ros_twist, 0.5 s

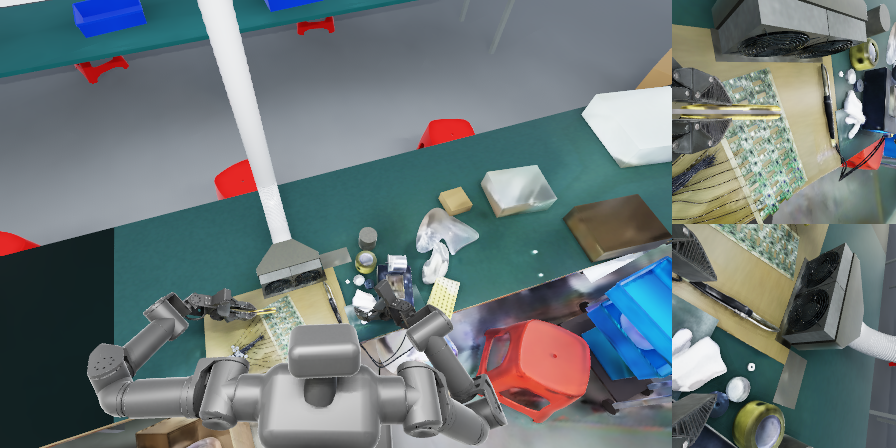R 386 -122 126, 46 59 -66, 74 -67 -8, 108. L 326 297 96, 12 -71 -70, -99 -16 -1, 17. Camera -86 -45 1424, 52 2 -85, 3 -100 -1

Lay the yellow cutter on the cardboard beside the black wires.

right_twist: {linear: {x: 0.015, y: -0.135, z: -0.018}, angular: {x: -0.07, y: 0.12, z: -0.46}}
right_gripper: {position: 0.108}
left_twist: {linear: {x: -0.072, y: 0.120, z: -0.044}, angular: {x: 0.01, y: 0.00, z: 0.33}}
left_gripper: {position: 0.002}
